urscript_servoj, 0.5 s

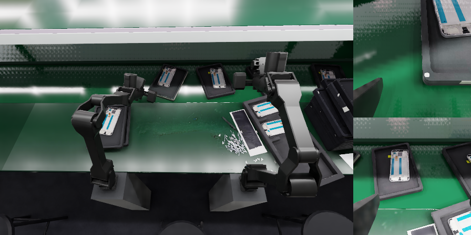R joints 0 71 74 -43 1 0, 359 -304 276, 77 -1 -64, -1 -100 1, 86. L joints -11 113 62 10 5 8, 492 190 38, 72 -23 -66, -35 -94 -5, 86. Camera -154 -19 838, 51 3 -86, 1 -100 -3
servoj([0.0060, 1.2336, 1.2905, -0.7456, 0.0132, 0.0030]) # right
rq_move(0) # right
servoj([-0.1981, 1.9755, 1.0857, 0.1692, 0.0866, 0.1372]) # left
rq_move(0) # left

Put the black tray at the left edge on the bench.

servoj([-0.2078, 2.0994, 1.3909, -0.1811, 0.0767, 0.1357]) # left
rq_move(183) # left
